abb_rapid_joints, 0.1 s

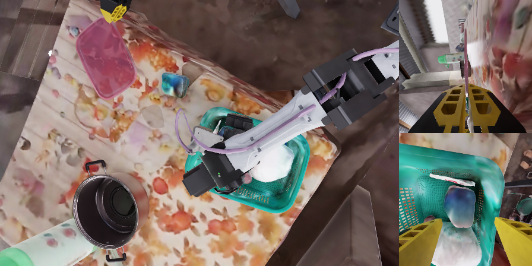R joints 155 136 123 -69 14 47, -431 17 -123, -2 28 -96, 96 28 6, 88. L joints 121 127 40 79 -63 84, -332 494 -127, -100 -7 -7, 7 -1 -100, 2. Camera -211 -134 696, -28 27 -92, 47 -80 -38
T_ROB_R: MoveAbsJ [154.8,136.0,123.0,-68.8,14.1,47.3], vmax, fine, tool0;
T_ROB_R: g_MoveTo 88.3;
T_ROB_L: MoveAbsJ [121.2,126.6,39.7,78.7,-62.8,83.7], vmax, fine, tool0;
T_ROB_L: g_MoveTo 2.3;

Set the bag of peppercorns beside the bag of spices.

T_ROB_R: MoveAbsJ [155.0,134.9,124.0,-65.8,11.9,47.9], vmax, fine, tool0;
T_ROB_R: g_MoveTo 89.0;
T_ROB_L: g_MoveTo 0.0;
